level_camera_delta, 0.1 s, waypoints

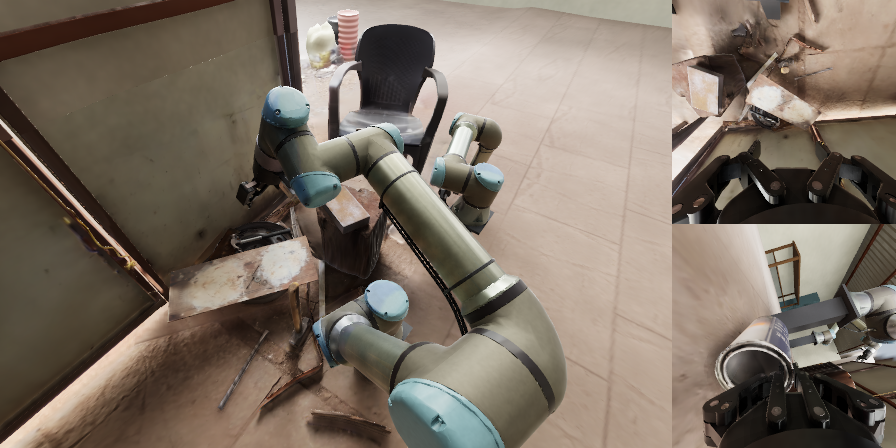R 628 1206 1212, -38 5 -92, -25 -97 5, 16. L -189 500 543, -36 89 28, -64 -2 -77, 88. Camera 919, 0 75 66, 100 0 0

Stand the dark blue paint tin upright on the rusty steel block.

R501499501500500499484
